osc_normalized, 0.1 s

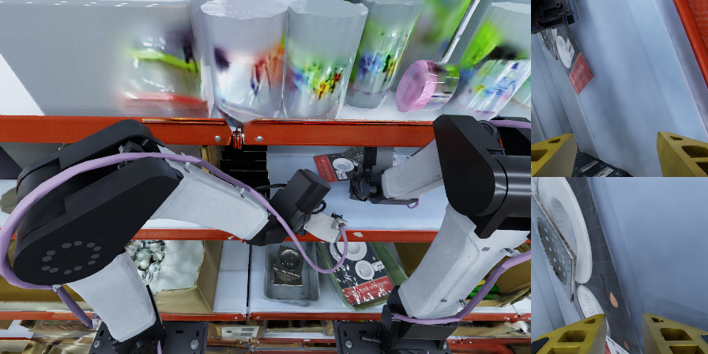R 412 -270 344, 74 -18 -65, -63 15 -76, 22. L 277 -94 389, 66 -43 -61, -51 33 -79, 52. Camera -96 22 874, 70 -2 -72, 0 -100 2

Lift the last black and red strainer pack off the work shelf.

[0.025, -0.005, 0.001, 0.000, 0.000, 0.000, 0.51, 0.000, 0.000, 0.000, 0.000, 0.000, 0.000, -0.11]
